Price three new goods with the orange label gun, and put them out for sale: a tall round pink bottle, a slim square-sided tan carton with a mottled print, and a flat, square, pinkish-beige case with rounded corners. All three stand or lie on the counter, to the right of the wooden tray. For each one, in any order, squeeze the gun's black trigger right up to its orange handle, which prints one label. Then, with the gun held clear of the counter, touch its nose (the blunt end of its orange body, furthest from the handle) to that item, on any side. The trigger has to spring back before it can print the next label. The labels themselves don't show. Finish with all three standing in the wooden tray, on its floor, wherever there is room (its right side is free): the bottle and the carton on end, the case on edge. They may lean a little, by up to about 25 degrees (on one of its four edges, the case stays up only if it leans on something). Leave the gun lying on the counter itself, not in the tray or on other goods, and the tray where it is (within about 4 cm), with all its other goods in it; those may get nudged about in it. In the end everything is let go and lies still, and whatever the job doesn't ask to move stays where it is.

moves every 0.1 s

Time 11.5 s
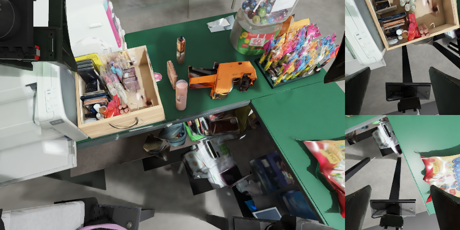C563 R576566301504587549600500491087 L440566311504588548600500492087

R494507507500505501500 L506504501501503499500
R488513514501509502500 L512509503503506499500
R481520521501515503500 L519513504505509498500
R478522523501519504500 L525511502507512497500
R481520520501520504500 L524506499507511496500
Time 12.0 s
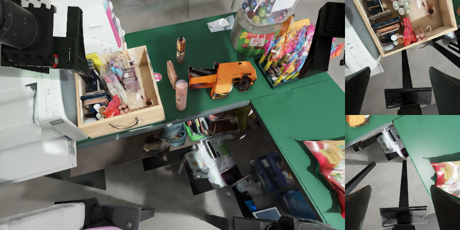C563 R570572308506587549598503482087 L444572313508587549599499486087

R482521521501522504500 L524506499507512496495
R481522523501523504500 L526509501507513496495
R482520521501522503500 L525509501506513496500
R483522522501523503500 L525509500506513496500
R482522524502524503500 L526509501507514496500
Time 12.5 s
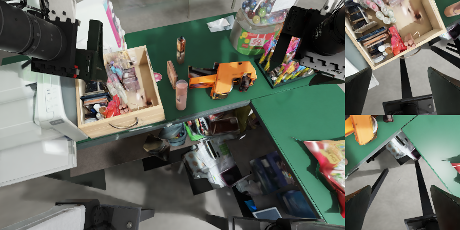C563 R562581316513587547592507463087 L451577315517583553597497475083

R484520522502522503500 L525507500507513496500
R483522523502522503500 L525508500507513496500
R482522525502523503500 L526509501507514496500
R482521523502521503500 L525508500507513497500
R482521525503522503500 L525508499507513497494
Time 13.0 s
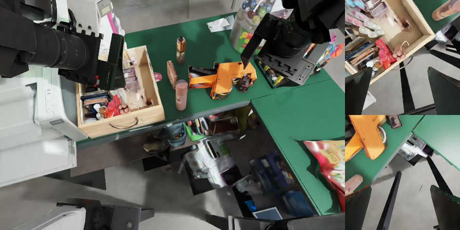C563 R553592325520589541580510440087 L461584317528578555592496460082

R481518528505522503500 L526509500507514496494
R482514527505521503500 L524507499507513496500
R481513530506521503500 L525509499506514496500
R480510534508522503500 L526509499507514496500
R481508532508521502500 L525507499507513496500
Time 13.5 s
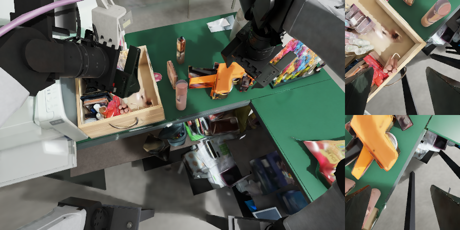C563 R545603333526590535564511424087 L469590319539573556585495448077

R480511532507521502500 L525508499507514496500
R479512534507522503500 L526508500507514496500
R481511530507520502500 L524507498506513496500
R480513529506521502500 L525508498506514496494
R479513530506522503500 L526510500507515496494
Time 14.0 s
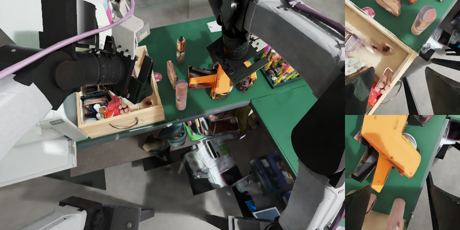C563 R536612343531590530545514412087 L478595321549567556577497436074

R481511530507520503500 L525510499506514497500
R483512527506519502500 L523512498504513497500
R485509524506517501500 L521511498503512498500
R486506524507515501500 L519511498503511498500
R487505520506513501500 L517508498503510498500
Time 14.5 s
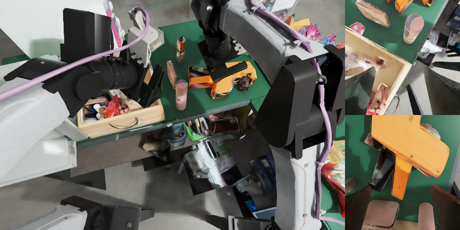C563 R530619351534590526526518405087 L485599322557563553569499428072

R490503517505511501500 L514507498503508498500
R493501514505509500500 L512505498502507498500
R494500513505507500500 L511505497502507498500
R494500511504506499500 L511504498502507499500
R494500511504506499500 L511504497501507499500
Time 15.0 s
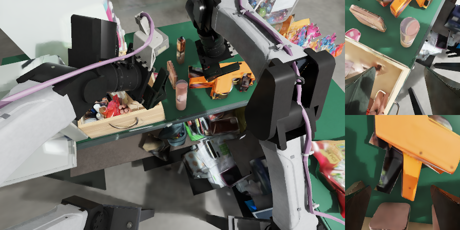C563 R527621354535591524517519403087 L487601322560561552566499425072

R494502511503506499500 L511504498502506499500
R494502511503506499500 L510504499502506498500
R495501510504504499500 L509503498502505498500
R496499508504503499500 L507503497501505499500
R498496505503502499500 L506501497501504499500
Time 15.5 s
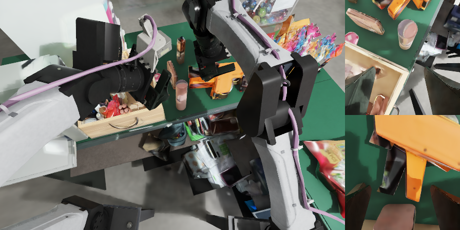C563 R526623356535591523513520403087 L489602323562560551564500423072

R499496505503501499500 L506501497501504499500
R499497505503501499500 L506501497501504499500
R499498503502501498500 L506501497501504499500
R499498503 L504500497500503499500
R499498503 L503500498
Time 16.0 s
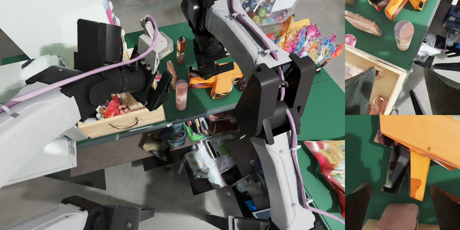C563 R525622357536590525512522403087 L490602322563559550562500421072

hold
hold
hold
hold
hold
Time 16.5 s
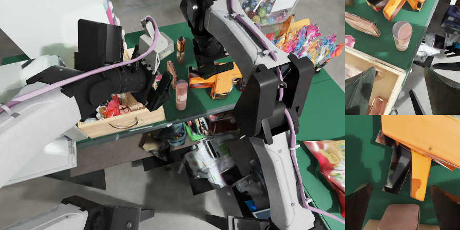C563 R525622357537589525512522403087 L490602322564559549561499421072

R500506499499500500500
R499512498497499500500
R500520497495499500500
R500526497494499500500
R500527497494499500500
R499525497495499500500
R499522498496499501500
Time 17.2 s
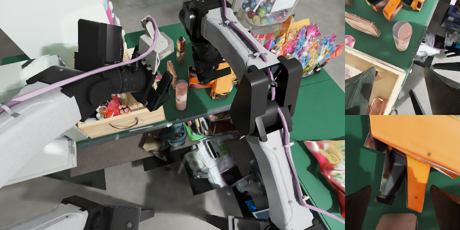C563 R525629357539590521512517402087 L490602322564559549561499421072

R499522497495499501500
R500522495494499501500
R500523496494499501500
R499516497496499502500
R499510498497499502500
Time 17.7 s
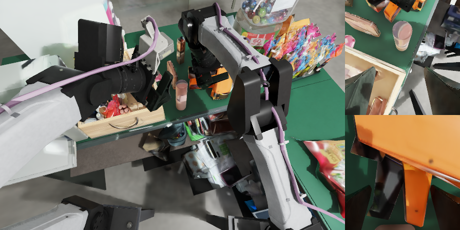C563 R526636357540590517512513402087 L490602322564559549561499421072

R499506498498499502500
R499506498498499502500
R501506492497496501500
R502506486496492499500
R506501475494486496500
R500500500500500500500
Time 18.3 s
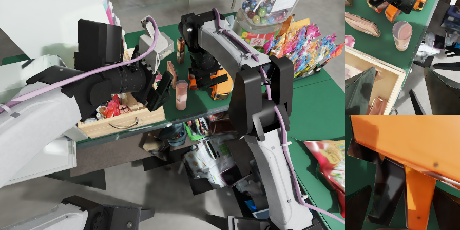C563 R525638356540590518516513402087 L490602322564559549561499421072

R500500500500500500500
R498502508503502502500
R500503503
R502503498
R502501498
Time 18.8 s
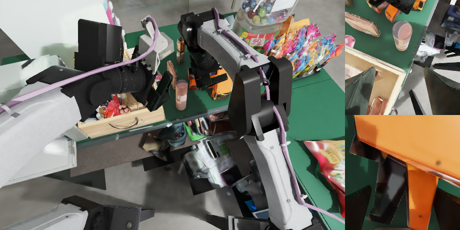C563 R525638357539590519516514402087 L490602322564559549561499421072

R502501498
R502501498
R502500498
R501500498
R500500498
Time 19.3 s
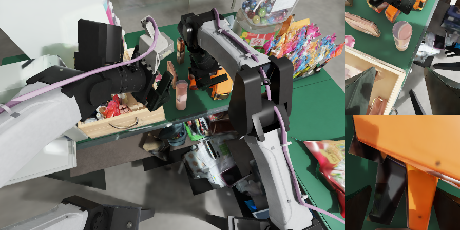C563 R525639357539590519516514402087 L490602322564559549561499421072

R500500498
R500500498
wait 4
R499497499
R499495499
R499493500
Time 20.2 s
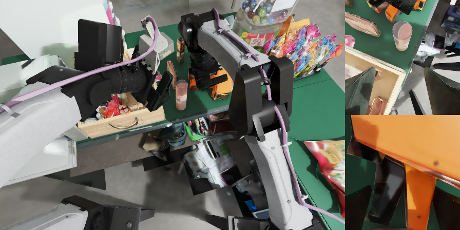C563 R525639356539590519516513402087 L490602322564559549561499421072

R499491499500499500500
R500490499500497499500
R500489498500496499500
R502489495500493498500
R503488491499491497500
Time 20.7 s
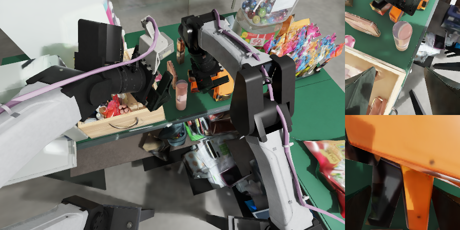C563 R526639354540590516517510402087 L490602322564559549561499421072

R505488488499487495500
R506487486499485494500
R509487482498481492500
R511487481497479491500
R514487480498477490495
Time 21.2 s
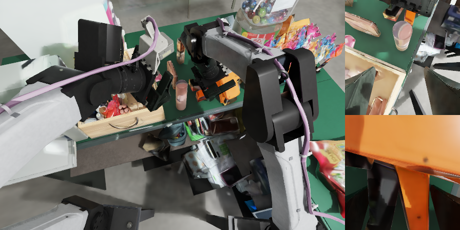C563 R529640345541589518535503406086 L490602322564559549561499421072

R516486481499475489495
R518487482500474491500 L505501503
R519487484500473493500 L510502506
R520487486500474495500 L517506510
R520489487500474495500 L520507514
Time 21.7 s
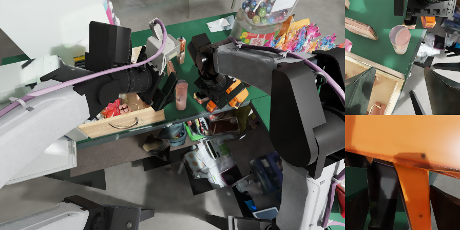C563 R533640337539587530559501419082 L493605323564560548560500420072

R521490491500478496500 L521510517
R521491493499480497500 L519511518
R514490499500486498500 L512505514
R511491501500489498500 L511504513
R508492503501491499500 L512503513
